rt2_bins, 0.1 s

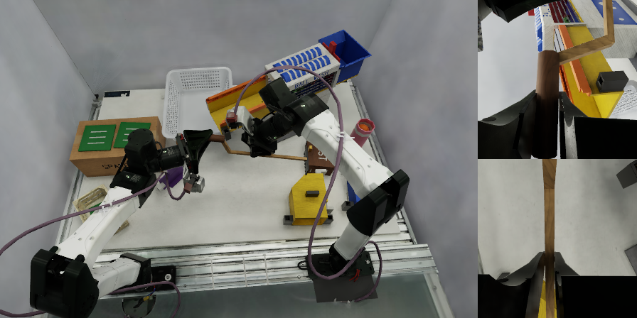R 289 -54 239, 9 63 -77, 99 -15 0, 11. L 312 68 294, 29 -95 -10, -8 9 -99, 20. Camera -141 10 932, 51 -3 -86, -7 -100 -1

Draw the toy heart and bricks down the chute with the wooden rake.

0 127 124 133 128 128 128 134 128 127 128 128 128 128 255
